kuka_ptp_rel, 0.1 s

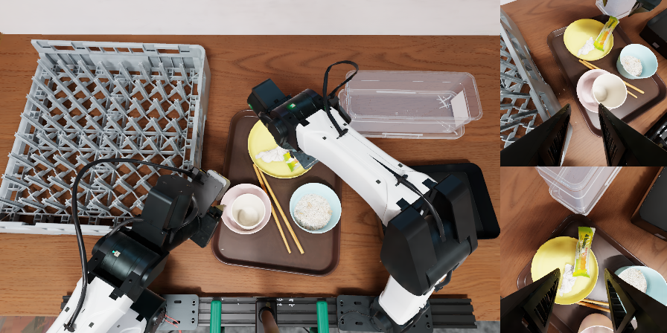R joints 36 112 91 -66 27 92, 358 -94 126, 29 -34 -89, -84 -54 -7, 62. L joints -29 49 35 -37 8 3, 209 111 149, 49 -41 -77, -57 -82 7, 37. Camera 63 34 791, 34 1 -94, 0 -100 -1

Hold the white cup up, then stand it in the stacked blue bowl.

R: PTP_REL {A1 -0.03, A2 0.02, A3 0.04, A4 0.08, A5 0.04, A6 -0.04}
R: GRIP(62.2)
L: GRIP(36.1)
